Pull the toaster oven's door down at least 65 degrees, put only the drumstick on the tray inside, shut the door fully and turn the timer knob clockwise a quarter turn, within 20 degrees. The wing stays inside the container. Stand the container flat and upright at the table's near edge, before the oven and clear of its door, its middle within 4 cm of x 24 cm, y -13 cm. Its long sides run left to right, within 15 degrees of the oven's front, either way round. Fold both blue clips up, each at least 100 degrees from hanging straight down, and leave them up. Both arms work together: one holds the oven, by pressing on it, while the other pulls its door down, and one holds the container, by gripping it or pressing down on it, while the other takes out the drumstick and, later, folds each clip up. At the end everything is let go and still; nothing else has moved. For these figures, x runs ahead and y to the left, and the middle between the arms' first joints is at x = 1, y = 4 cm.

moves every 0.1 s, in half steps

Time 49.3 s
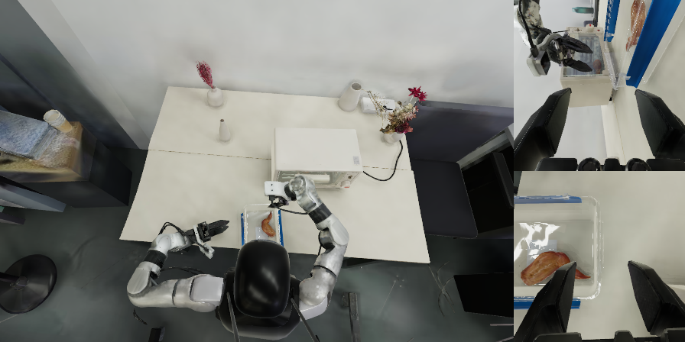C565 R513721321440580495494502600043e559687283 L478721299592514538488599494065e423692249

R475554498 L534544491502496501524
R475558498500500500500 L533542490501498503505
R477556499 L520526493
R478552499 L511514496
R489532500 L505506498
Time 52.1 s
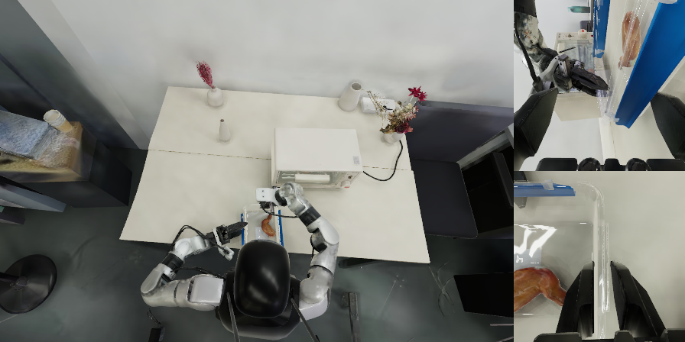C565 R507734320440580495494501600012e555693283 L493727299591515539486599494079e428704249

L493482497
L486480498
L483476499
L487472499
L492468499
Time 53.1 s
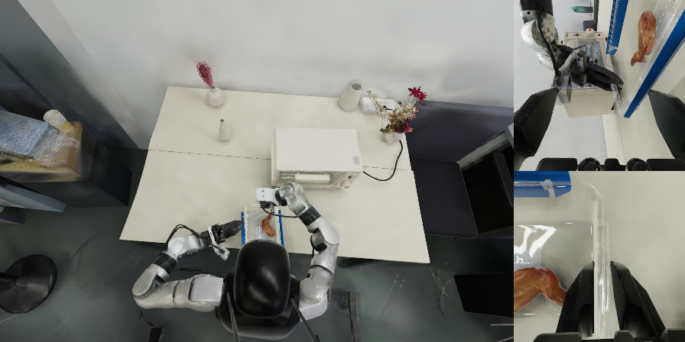C565 R507734320440580495494501600012e555693283 L490719298591515539487599494080e425697248

L499496502
L500496500
L500496500
hold
hold
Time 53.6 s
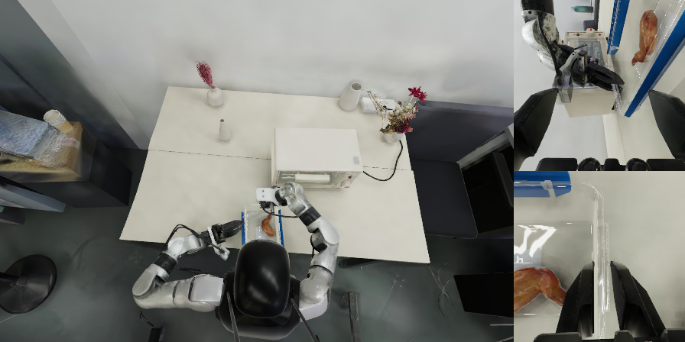C565 R507734320440580495494501600012e555693283 L490719298591514539487599494080e424696247

hold
hold
L464484498498498499500
L430468496494494498500
R513484501500508500490 L387478499473474491500
R528468501500516500490 L366488508459452480500
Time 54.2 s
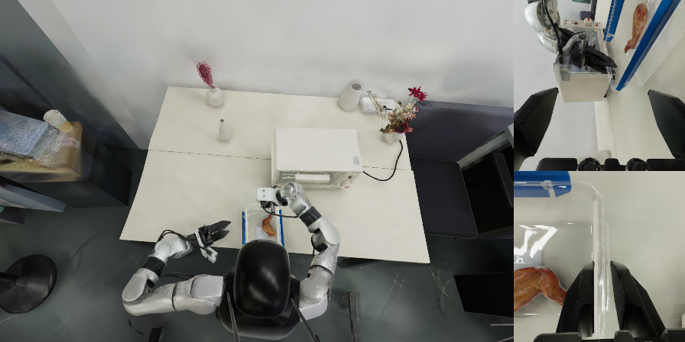C565 R509732321441581498497501600012e557693282 L476718296587519546490597480080e422687244

R564468497499536502490 L377496513457450479500
R591480491497554503490 L400494516467458481500
R606490480497566503490 L444494513483476488500
R609488479498570504490 L471498507493488495500
R606488471502570505490 L490500502
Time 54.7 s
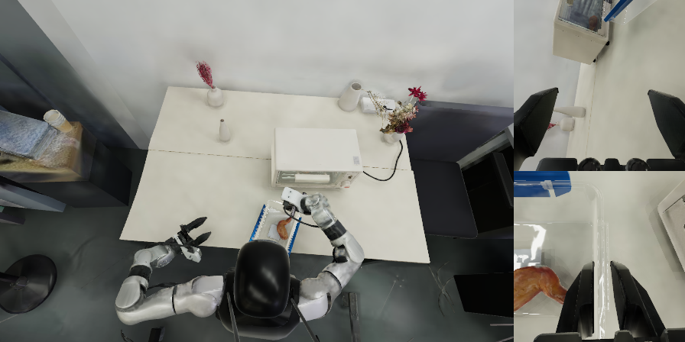C565 R533730318447581523541501591012e572693269 L461718298577521560505592461080e422681240

R606486471502572505490 L493502501
R605484464503574503490 L496502500
R608482461503576503490 L496502500
R608486451504580502490 L496502500
R609486449506582502490 L496502500
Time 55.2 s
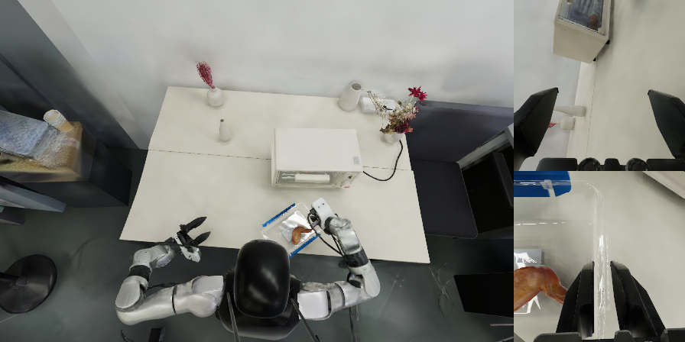C565 R557731308469582548586502552012e580696250 L460718298577521560505592461080e422681240

R599486447506580501490
R591490445504574500490
R571500450503560499490
R558508455499548497490
R532518470498528499490
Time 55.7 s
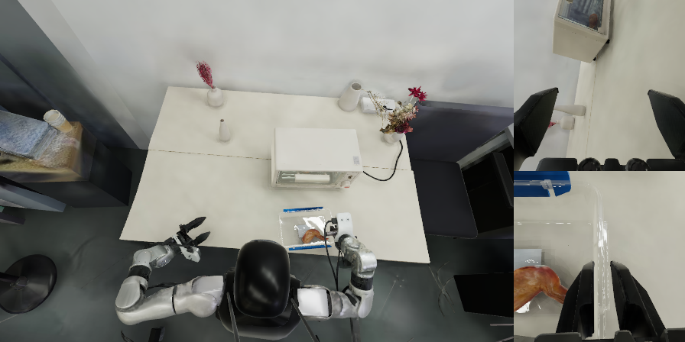C565 R574731298497580560600500506012e576705239 L460718298577521561506592461080e422681240

R515526480497514501490
R505522489499506502490
R501514492e503492482
R501508494e506490487
R501508494
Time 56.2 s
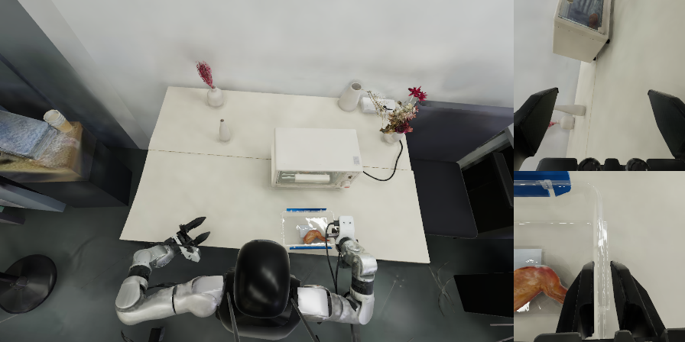C565 R575732298499579561600500501012e576705235 L460718298577521561506592461080e422681240

R497508492
R498508490
R499506491
R500504496
R501504498
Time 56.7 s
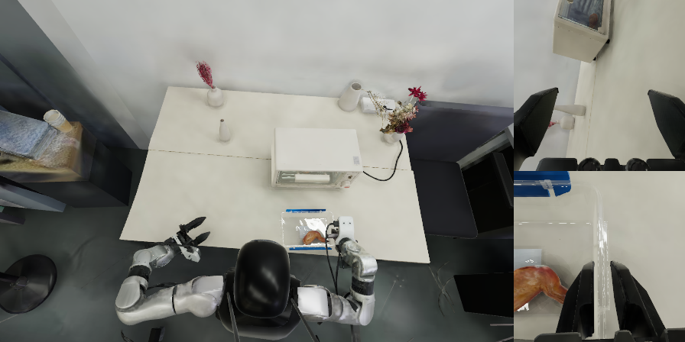C565 R575733297498580560600501501012e576704234 L460718298577521561506592461080e422681240

R501504498
hold
R503502497
hold
R503498499498500499531
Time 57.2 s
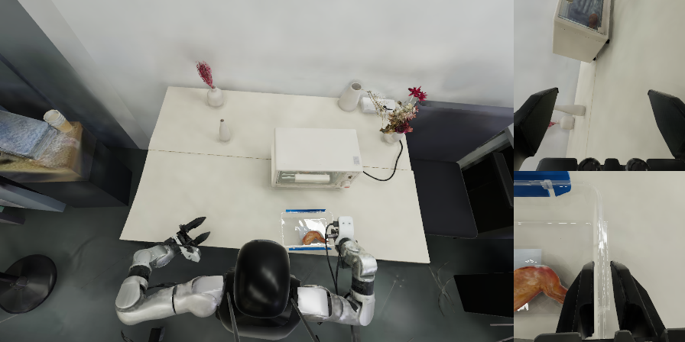C565 R575733297498580560600501502015e577704234 L460718298577521561506592461080e422681240

R501496498498500499531
R500472500500500500524
R497446503501500503506e519468511
R504434500505496504500e527450498
R510438498508492506500
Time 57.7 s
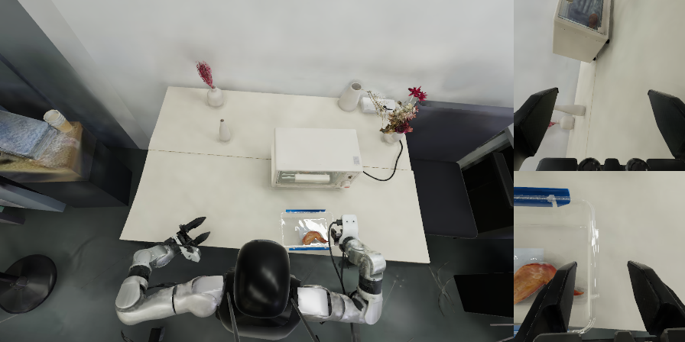C565 R576726296499581558600499503042e580698235 L460718298577521561506592461080e422681240

R516452503514490508500
R530460506518488503500
R540468504520488500500e506458455
R543466506522486499500e504458456
R529470513520490500500
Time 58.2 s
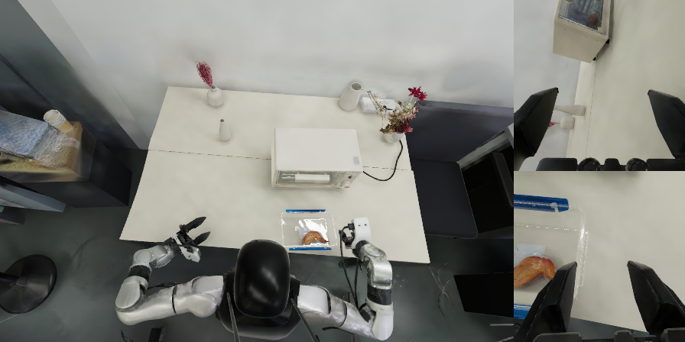C565 R582720294489576564599503513042e581690228 L460718298577521561506592461080e422681240

R520476515516496498500
R509486508507500499500
R507490505
R506492502
R506494502
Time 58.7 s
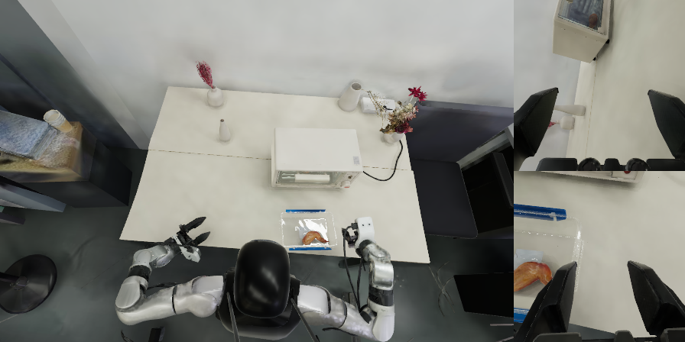C565 R583718296489573567599502514042e581690227 L460718298577521561506592461080e422681240

R504494502
R504498502
hold
hold
hold
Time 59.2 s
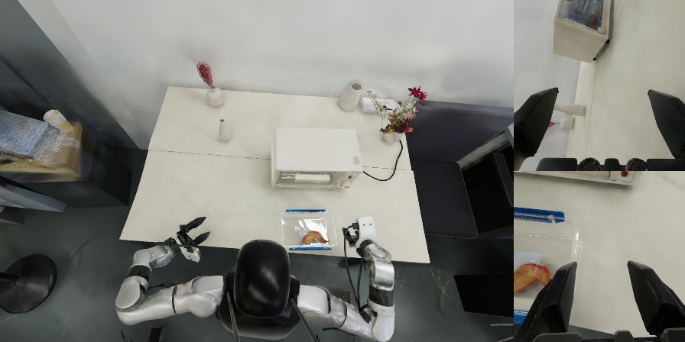C565 R584718296489573568599502514042e581690227 L460718298577521561506592461080e422681240

hold
hold
hold
hold
hold
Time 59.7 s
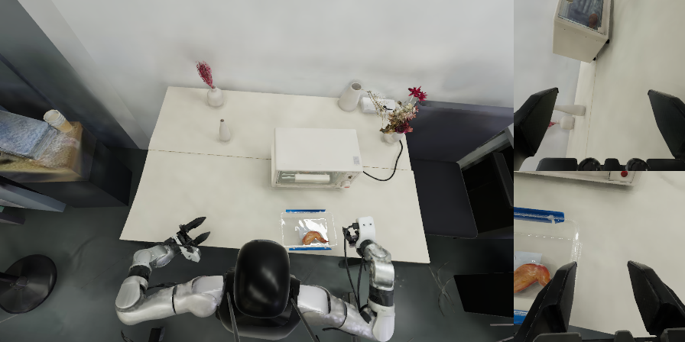C565 R584718296489573568599502514042e581690227 L460718298577521561506592461080e422681240

hold
hold
hold
hold
hold
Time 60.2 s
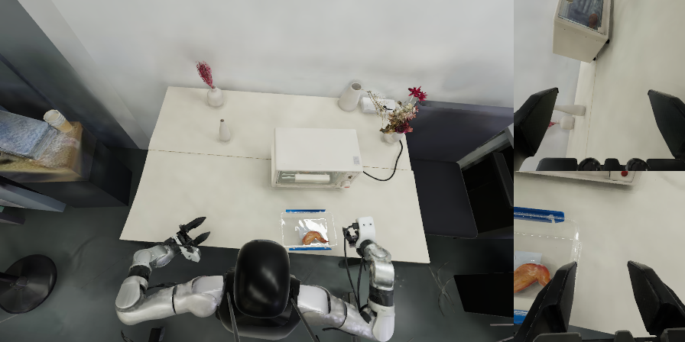C565 R584718296489573568599502514042e581690227 L460718298577521561506592461080e422681240

done
